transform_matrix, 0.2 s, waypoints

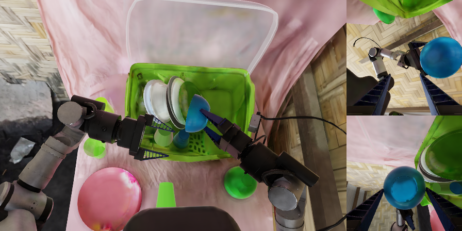R 394 -149 306, 76 62 -17, -5 -20 -98, 102. L 329 -46 279, -26 -97 -4, 87 -25 42, 71. Camera 149 14 945, 37 -11 -92, -4 -99 10
right matrix: 0.643 -0.052 0.764 0.394 -0.756 -0.199 0.623 -0.149 0.119 -0.979 -0.167 0.306; gripper: 0.102
left matrix: 0.415 0.873 -0.256 0.329 -0.074 -0.248 -0.966 -0.046 -0.907 0.420 -0.039 0.279; gripper: 0.071

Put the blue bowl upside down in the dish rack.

right matrix: 0.623 -0.200 0.756 0.441 -0.745 -0.446 0.496 -0.156 0.238 -0.873 -0.426 0.285; gripper: 0.085
left matrix: 0.614 0.711 -0.343 0.300 0.039 -0.462 -0.886 -0.040 -0.788 0.530 -0.312 0.242; gripper: 0.096
